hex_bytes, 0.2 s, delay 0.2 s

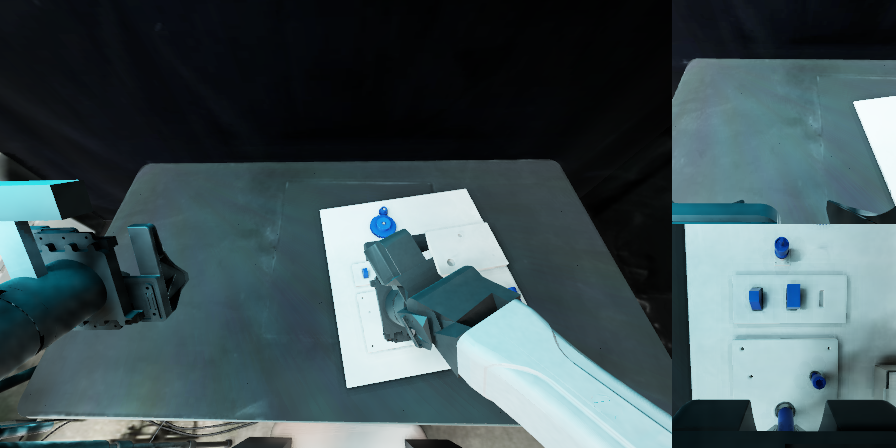R 96 498 79, -4 96 28, 99 -1 15, 13. L -243 319 109, -1 67 75, 100 1 1, 74. Camera 552, -2 86 51, 100 2 0

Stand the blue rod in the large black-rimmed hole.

8037EC8018037FF801FFF800800800800800800000
